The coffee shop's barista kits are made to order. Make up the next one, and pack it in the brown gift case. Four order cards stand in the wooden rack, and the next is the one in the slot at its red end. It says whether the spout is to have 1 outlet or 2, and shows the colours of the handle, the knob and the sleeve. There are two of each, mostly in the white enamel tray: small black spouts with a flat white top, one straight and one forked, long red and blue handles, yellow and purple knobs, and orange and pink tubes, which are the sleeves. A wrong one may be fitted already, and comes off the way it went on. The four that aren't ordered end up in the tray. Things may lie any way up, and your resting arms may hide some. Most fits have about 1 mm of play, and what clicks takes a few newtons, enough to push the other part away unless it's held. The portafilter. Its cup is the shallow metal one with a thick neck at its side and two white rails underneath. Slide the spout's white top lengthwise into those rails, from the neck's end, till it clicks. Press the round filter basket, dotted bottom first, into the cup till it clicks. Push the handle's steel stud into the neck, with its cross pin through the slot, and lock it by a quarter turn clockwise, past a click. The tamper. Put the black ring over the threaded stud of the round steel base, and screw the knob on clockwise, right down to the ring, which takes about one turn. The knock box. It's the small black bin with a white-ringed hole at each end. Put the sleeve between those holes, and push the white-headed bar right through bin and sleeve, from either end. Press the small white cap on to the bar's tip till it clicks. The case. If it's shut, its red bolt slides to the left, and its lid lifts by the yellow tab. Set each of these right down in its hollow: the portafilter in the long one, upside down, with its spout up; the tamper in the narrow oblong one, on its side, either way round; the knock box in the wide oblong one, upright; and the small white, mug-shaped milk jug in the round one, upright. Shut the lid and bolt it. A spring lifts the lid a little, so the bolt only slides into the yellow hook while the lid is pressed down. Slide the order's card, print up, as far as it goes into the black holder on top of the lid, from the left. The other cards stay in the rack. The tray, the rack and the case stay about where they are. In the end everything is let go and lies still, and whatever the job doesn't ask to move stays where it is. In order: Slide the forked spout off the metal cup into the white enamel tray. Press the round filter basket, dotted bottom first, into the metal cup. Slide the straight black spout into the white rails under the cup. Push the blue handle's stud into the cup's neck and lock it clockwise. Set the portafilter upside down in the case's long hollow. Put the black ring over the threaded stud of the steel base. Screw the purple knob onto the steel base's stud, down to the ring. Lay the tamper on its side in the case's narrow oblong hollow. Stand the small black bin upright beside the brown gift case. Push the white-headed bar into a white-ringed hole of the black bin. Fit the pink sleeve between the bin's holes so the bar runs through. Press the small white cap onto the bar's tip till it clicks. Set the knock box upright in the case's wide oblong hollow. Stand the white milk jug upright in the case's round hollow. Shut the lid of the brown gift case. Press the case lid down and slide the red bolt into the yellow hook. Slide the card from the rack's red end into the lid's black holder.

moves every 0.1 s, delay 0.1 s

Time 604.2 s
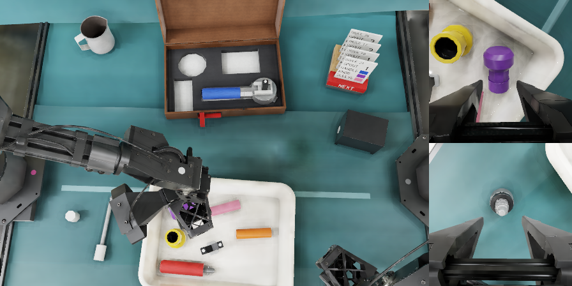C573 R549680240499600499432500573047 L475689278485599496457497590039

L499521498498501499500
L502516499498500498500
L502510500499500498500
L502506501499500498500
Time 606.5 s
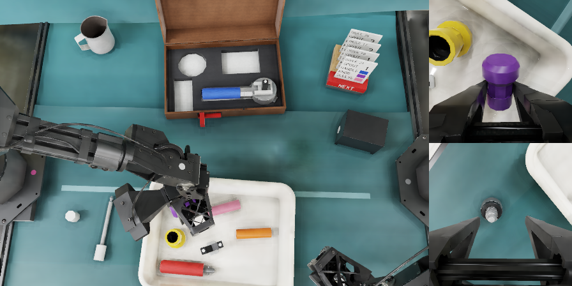C573 R539673241486599505434487574056 L476691279488599490450503586027

R447464532516504523500 L514478505487467500490
R449459530516504523500 L522478500485463497490
R450455529515504524500 L527476499484462496490
R459459527515504522500 L529473496484464497490
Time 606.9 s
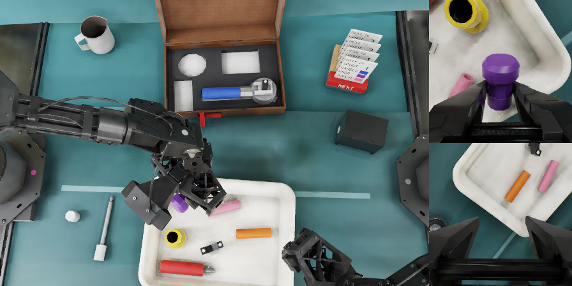C573 R522661251461589524445456571056 L480688281493595471418511556027

R467465526514503519500 L529471492483465498490
R480478517509502512500 L529470483482467499490
R490489510505501506500 L528469476482468499490
R495494505502501503500 L531467472482467500490
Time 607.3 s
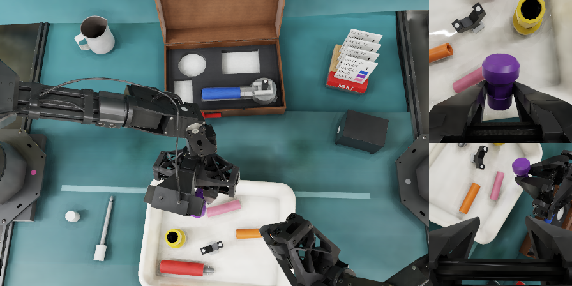C573 R514653257448578535455440566056 L487683276506588452402514514027

R497496503 L533465472481466500490
R497497502 L532464472480466502490
R497497502 L531463471479467503490
R498498502 L529462472478468505490
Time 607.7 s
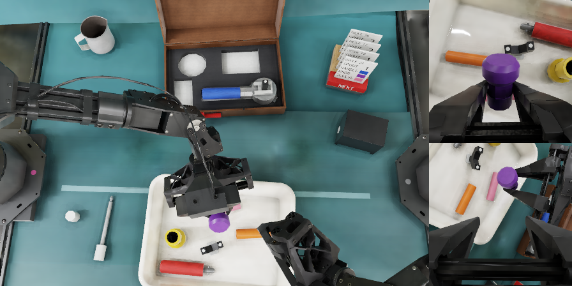C573 R514652258447577535456440566056 L496677268523577441405504468027

L528461474478469505490
L527462482478471506490
L526464487478472506490
L518471493486482502490
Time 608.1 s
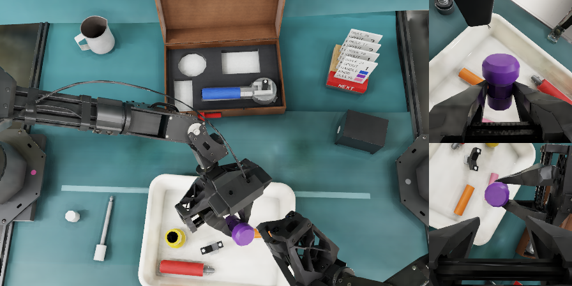C573 R513652258447577536456439566056 L504669263539565434425480437027

L510478495494492498490
L505482496498498496490
L504482495499500496490
L503481495499501496490
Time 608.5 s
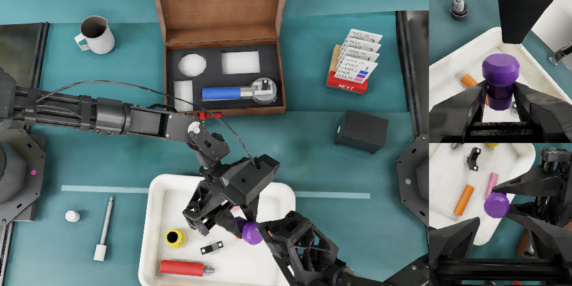C573 R513652258447577536456439566056 L506668263542563435431476432027

L502482495499501496490
L503485496499500496490
L503490497
L502495499
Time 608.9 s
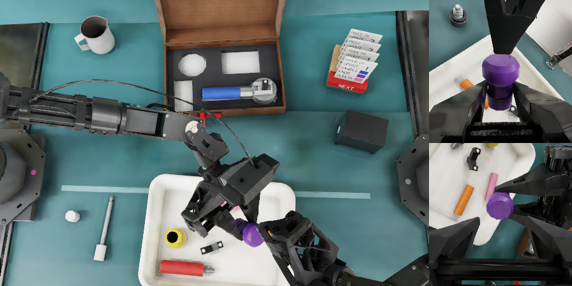C573 R513652258447577536456439566056 L507665261544561434430477432027

L502497500
L502497501
L502497501
L501498500
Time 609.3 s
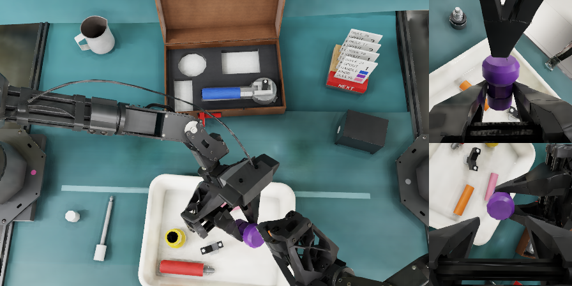C573 R513652258447577536456439566056 L507664261544560434430477433027

L501498500
hold
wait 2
R497511506501502497500
R494521514503504495500
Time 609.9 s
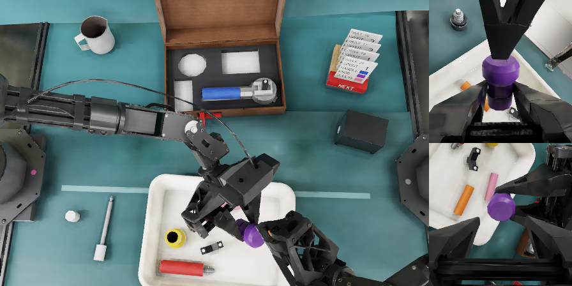C573 R513652258447577536456439566056 L507664261544560434430478433027

R490524513502503496500
R487521508501500499500
R488515502500498501500
R491512500499498501500
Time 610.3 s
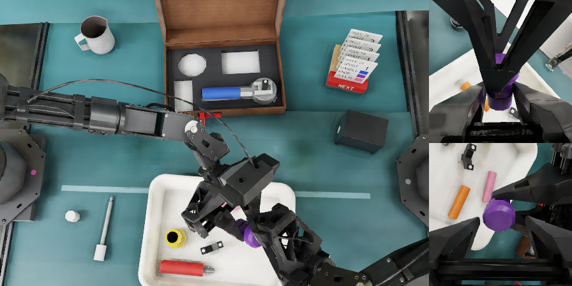C573 R509657262449577538457439567056 L507664261545560434430478433027

R495509499
R498507499500499500500
R500506500
R501506500
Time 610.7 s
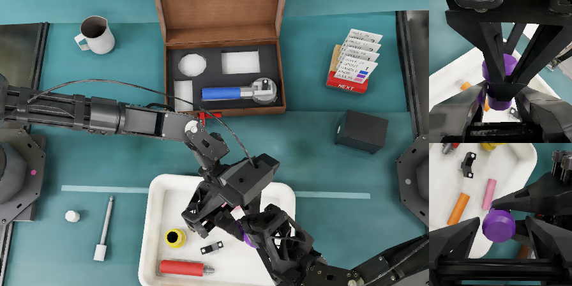C573 R507658261447577536457439567056 L507664261545560434430478433027

R502507500
R502507501
R502507501500500499460
R502505500500499499460
